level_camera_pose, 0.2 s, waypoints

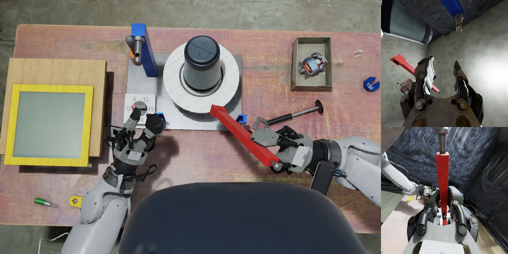R 123 685 84, -94 -32 11, 24 -43 87, 17. L -101 803 167, 41 -32 85, -71 -70 9, 44. Camera 1067, 0 98 17, 100 0 0
R531671271406468511524457587017 L475701292541468585429430509044

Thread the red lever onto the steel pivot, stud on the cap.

R513671279420441509536463586000 L475701292541469586429430509045
